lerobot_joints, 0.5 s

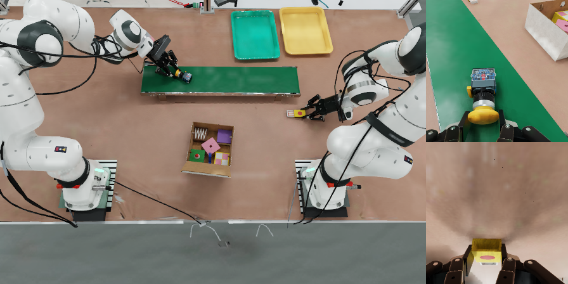R joints -26 16 7 -155 64 133 10, 306 -485 19, 1 71 -71, -100 1 0, 39. L joints -1 35 -25 -111 -43 132 126, 487 146 92, -31 -64 -70, -90 43 1, 41. Camera -224 -12 1124, 33 -2 -95, -1 -100 1
{"right_j1.pos": -25.6, "right_j2.pos": 16.4, "right_j3.pos": 7.0, "right_j4.pos": -155.3, "right_j5.pos": 64.4, "right_j6.pos": 133.5, "right_j7.pos": 10.1, "right_grip.pos": 44, "left_j1.pos": -0.6, "left_j2.pos": 35.3, "left_j3.pos": -25.1, "left_j4.pos": -111.0, "left_j5.pos": -43.4, "left_j6.pos": 132.0, "left_j7.pos": 126.4, "left_grip.pos": 46}

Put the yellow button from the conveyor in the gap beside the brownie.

{"right_j1.pos": -25.6, "right_j2.pos": 12.5, "right_j3.pos": 6.7, "right_j4.pos": -156.7, "right_j5.pos": 62.5, "right_j6.pos": 131.8, "right_j7.pos": 12.9, "right_grip.pos": 44, "left_j1.pos": -0.3, "left_j2.pos": 32.9, "left_j3.pos": -25.3, "left_j4.pos": -111.2, "left_j5.pos": -43.2, "left_j6.pos": 130.3, "left_j7.pos": 124.9, "left_grip.pos": 28}
